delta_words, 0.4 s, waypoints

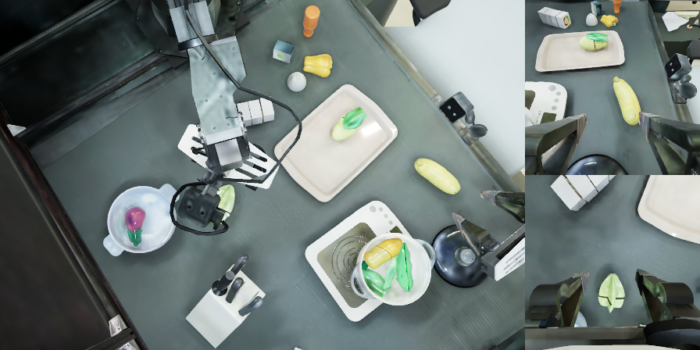R -47 674 156, -1 100 -1, 90 0 -44, 59. L 349 653 83, -45 63 64, 82 -1 58, 56. Camera 758, 0 98 21, 100 0 0

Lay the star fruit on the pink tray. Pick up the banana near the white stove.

R left 32 up 4 near 59 tipaway 1 cw 4 open 1 L right 37 down 24 away 8 tipnear 6 cw 1 tipright 4 close 1
